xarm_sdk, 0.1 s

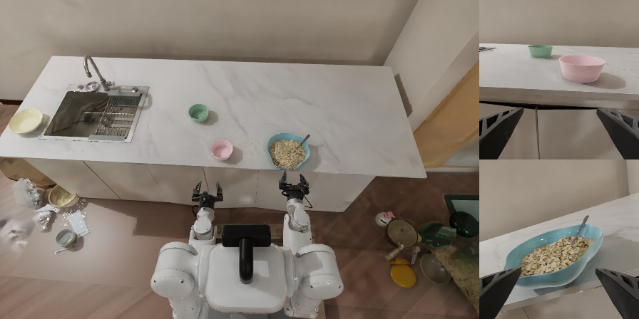R 499 -229 70, 99 -4 -12, -7 -95 -29, 76. L 461 184 31, 98 1 -18, 1 -100 2, 76. Camera -124 6 1239, 52 2 -86, 1 -100 -1
right.set_servo_cartesian([499.3, -228.8, 69.9, -111.5, -71.5, -71.7])
right.set_gripper_position(850)
left.set_servo_cartesian([460.7, 184.3, 31.4, 173.3, -79.4, 7.3])
left.set_gripper_position(850)

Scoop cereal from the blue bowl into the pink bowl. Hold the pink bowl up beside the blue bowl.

right.set_servo_cartesian([508.2, -232.8, 73.6, -115.0, -70.2, -69.3])
left.set_servo_cartesian([468.0, 184.5, 33.3, 170.7, -77.2, 9.9])
